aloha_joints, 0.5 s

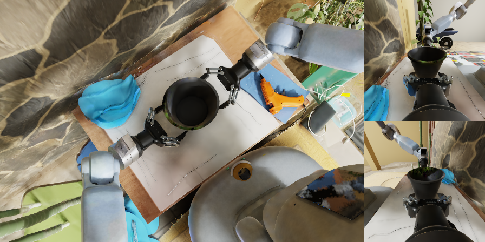R joints -28 54 -34 66 28 16 -55, 403 -3 56, -5 90 -44, 100 6 0, 96. L joints 43 -47 14 -71 -24 -16 57, 395 89 55, 9 -90 -44, -99 -10 0, 97. Camera 244 174 1008, 14 -9 -99, -53 -85 0
[0.745, -0.823, 0.248, -1.246, -0.416, -0.280, 0.991, 0.94, -0.482, 0.943, -0.585, 1.147, 0.482, 0.284, -0.952, 0.93]

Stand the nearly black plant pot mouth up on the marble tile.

[0.751, -0.793, 0.243, -1.244, -0.440, -0.301, 1.013, 0.90, -0.484, 0.917, -0.582, 1.152, 0.498, 0.303, -0.969, 0.90]
